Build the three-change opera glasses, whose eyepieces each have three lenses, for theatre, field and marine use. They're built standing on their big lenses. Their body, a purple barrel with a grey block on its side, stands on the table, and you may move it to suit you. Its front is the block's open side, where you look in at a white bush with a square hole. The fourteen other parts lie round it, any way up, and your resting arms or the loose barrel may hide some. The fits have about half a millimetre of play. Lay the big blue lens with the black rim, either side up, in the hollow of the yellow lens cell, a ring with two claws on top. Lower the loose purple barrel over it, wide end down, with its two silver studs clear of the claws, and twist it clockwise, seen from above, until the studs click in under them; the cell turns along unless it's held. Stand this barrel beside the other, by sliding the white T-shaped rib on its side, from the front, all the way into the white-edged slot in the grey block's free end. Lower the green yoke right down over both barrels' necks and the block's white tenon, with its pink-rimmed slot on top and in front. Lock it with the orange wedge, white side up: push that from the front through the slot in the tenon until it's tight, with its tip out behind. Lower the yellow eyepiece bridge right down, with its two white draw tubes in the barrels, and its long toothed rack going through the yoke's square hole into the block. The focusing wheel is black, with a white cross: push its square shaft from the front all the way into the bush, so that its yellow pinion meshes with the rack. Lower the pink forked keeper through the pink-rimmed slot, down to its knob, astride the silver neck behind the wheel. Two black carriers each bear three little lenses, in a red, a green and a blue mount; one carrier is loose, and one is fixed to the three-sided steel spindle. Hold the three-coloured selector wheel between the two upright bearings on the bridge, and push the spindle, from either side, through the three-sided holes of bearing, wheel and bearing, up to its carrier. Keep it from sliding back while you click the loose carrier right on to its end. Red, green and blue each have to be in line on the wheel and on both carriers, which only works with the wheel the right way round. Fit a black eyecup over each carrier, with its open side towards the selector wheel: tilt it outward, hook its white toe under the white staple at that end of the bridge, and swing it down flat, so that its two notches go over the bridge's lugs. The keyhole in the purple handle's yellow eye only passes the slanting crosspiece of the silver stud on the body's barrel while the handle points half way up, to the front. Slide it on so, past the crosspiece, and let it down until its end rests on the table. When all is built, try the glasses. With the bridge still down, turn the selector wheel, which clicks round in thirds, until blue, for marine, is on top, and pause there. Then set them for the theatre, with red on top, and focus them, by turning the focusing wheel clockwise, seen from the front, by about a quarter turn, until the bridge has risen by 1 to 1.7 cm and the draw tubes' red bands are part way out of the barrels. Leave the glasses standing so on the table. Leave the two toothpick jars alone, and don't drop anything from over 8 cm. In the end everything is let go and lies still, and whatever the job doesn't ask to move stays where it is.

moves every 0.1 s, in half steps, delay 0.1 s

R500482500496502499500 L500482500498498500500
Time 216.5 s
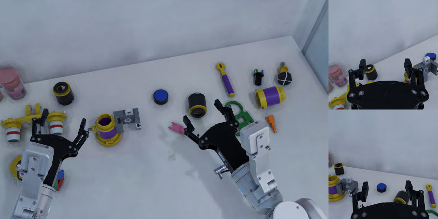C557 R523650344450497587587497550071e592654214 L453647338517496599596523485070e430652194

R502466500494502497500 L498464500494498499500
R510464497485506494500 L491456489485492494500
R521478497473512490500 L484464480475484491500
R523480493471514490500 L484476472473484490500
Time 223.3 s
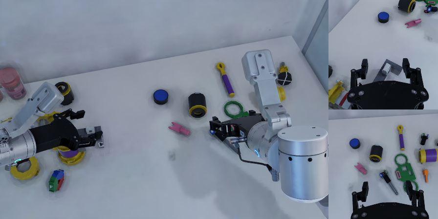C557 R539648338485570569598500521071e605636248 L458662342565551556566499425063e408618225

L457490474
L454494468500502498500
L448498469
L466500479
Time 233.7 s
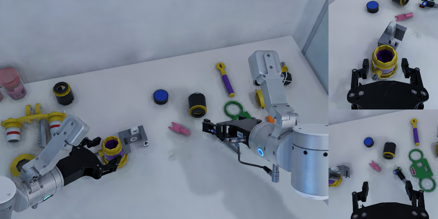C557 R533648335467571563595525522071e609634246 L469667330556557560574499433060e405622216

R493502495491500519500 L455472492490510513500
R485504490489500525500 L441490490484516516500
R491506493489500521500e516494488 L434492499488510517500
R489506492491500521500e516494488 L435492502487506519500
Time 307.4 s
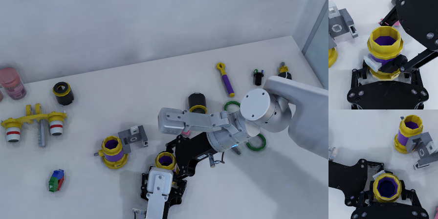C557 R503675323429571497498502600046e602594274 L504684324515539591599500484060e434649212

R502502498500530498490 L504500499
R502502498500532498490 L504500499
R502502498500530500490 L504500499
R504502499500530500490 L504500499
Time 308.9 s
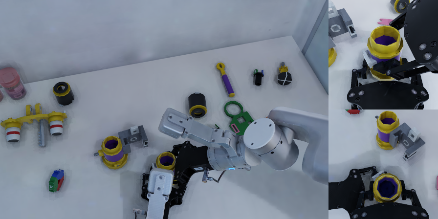C557 R504675323432571517526502597046e609596270 L506684323516539591599500483069e434649212

R501502496 L496500501
L494500503
L496500501
L496500501
R497492510 L493486491
R493484519500498500490 L490470481
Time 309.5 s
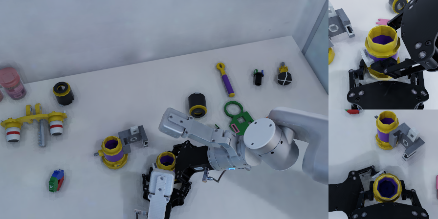C557 R504675324432571516526502597046e608596271 L505682322516539591599499483069e432648211

R485492540504496501490 L491452475500510502500
R477500553506494501490 L489444472497520504500
R478504547 L476440487497528504500
R481502540502496502490 L468440500500532502500
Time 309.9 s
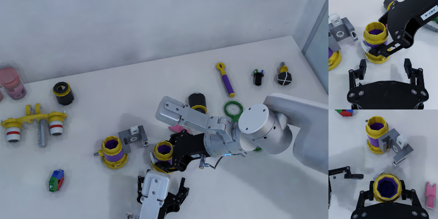C557 R501675333431571516523501597046e603596273 L503672317531542586594500466069e422642210

R489500523 L454442514499532504500
R495500507 L453448520499532504500
R496500497 L446454529501532504495
R496500497 L442466531499532506495
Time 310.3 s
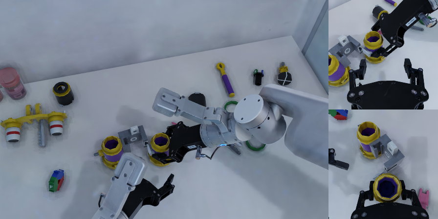C557 R501675335431570516523500597046e601597274 L496663319552544574582500443067e409631211

R496500499 L431478535497530506495
R496500499 L431486535497530506500
L431494537499530506500
L433496536499530504500
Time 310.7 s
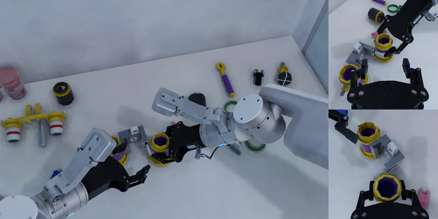C557 R500675335431570516523500597046e600597274 L484661324568546557565500424064e404621216

L431498537497530506500
L439500534497528506500
L460496527499516504500
L473506523500514502500
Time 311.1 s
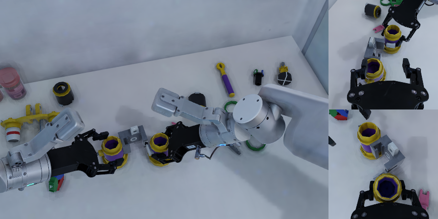C557 R500675335431570516522500597046e600597274 L475661329575549545552500414064e406617223

L479514519500518502500
L475516523497514504500
L482508518498512502500
L492510513500508502500
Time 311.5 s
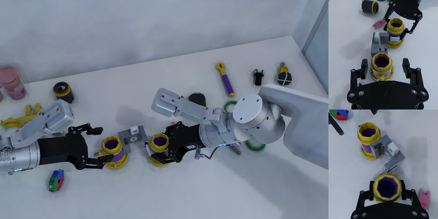C557 R500675335431570516522500597046e600597274 L471663332580550534540499408064e410615230

L501514508500506502500
L505514505500506500500
L503514506500506500500
L503516504500506502500
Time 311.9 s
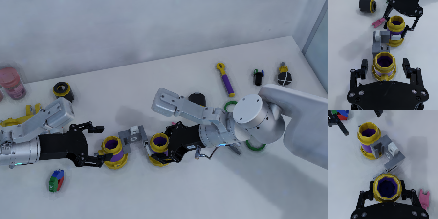C557 R500675335431570516522500597046e600597274 L472665333581550531536499407064e414615234

L503512504
L502506502
hold
hold
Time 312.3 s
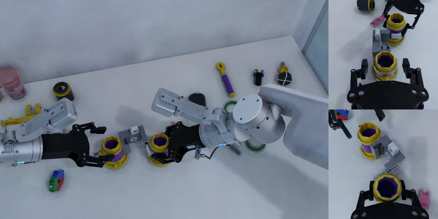C557 R500675335431570516522500597046e600597274 L472667333581551530535499406064e416616236

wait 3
L506510503
L510518503
L512520502
L510518501498502500500
L506514503
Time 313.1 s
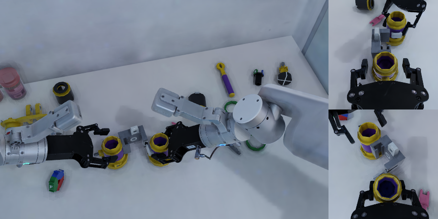C557 R500675335431570516522500597046e600597274 L474670334581551529534499406064e418617237

L506512503
L506512503
L506510501
L504510501
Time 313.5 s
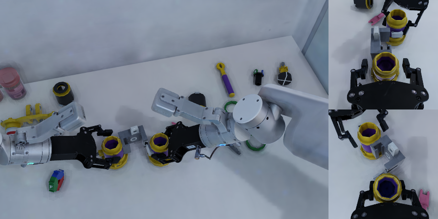C557 R500675335431570516522500597046e600597274 L475672334581551528533499406064e420617238

L504510503
L502508502500498500460
L502504500500498500460
L500502500500500500460
